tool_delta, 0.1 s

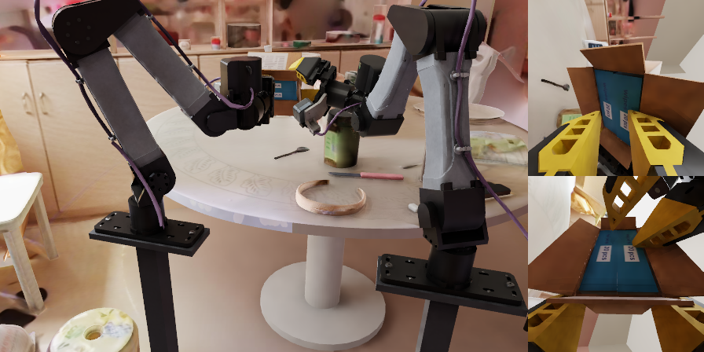R 73 193 968, -85 -18 49, -15 -81 -57, 72. L 1 211 935, 19 0 98, 2 -100 0, 29. Camera 430, 0 41 91, 100 0 0

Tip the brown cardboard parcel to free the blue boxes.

R496512502495499494461 L493497489497498499499
